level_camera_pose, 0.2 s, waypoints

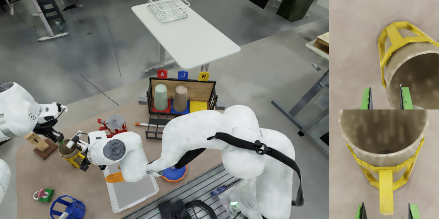R -358 808 328, -59 77 25, 39 0 92, 40. L -488 758 382, 6 100 -3, 92 -7 -38, 30. Camera 943, 0 80 60, 100 0 0
R411702332441577525539500592040 L378689346506600497592493462030

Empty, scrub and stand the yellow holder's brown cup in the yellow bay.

R407706334441577525538500592041 L378695346507600497592493462030
